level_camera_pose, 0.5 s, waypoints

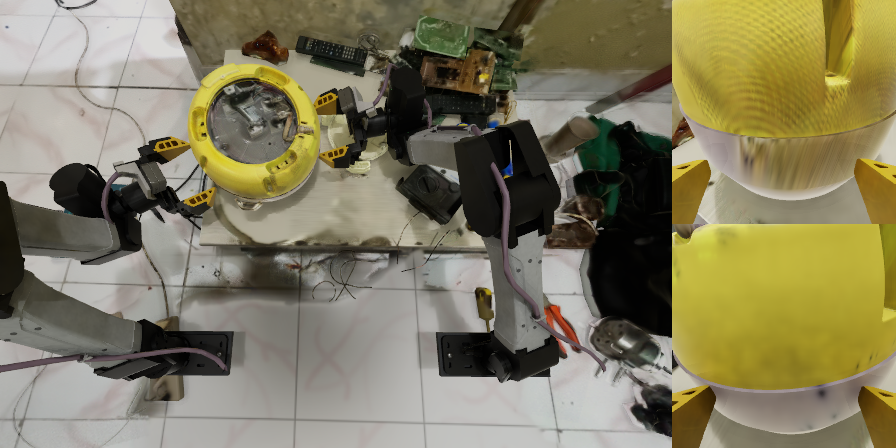R -35 539 343, -98 2 -19, -19 -9 98, 94. L -273 531 259, 85 5 52, 50 24 -83, 94. Camera 644, 0 96 27, 100 0 0
R491635336402502481481491598094 L432633315585505552550524417094

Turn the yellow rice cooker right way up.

R490641339403503478478483596094 L431641318588505547545522414094
